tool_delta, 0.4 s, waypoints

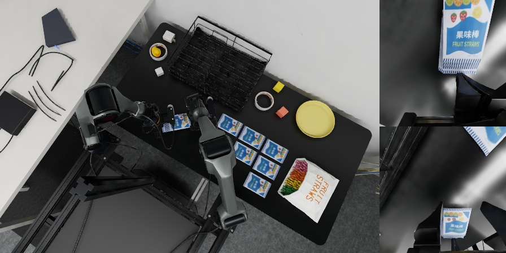R 16 1042 265, 1 100 0, 17 0 -99, 84. L -148 1063 236, 8 100 2, 16 0 -99, 0. Camera 1081, 0 98 21, 100 0 0

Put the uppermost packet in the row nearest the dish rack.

R488498504498500501501 L502500502500500500500
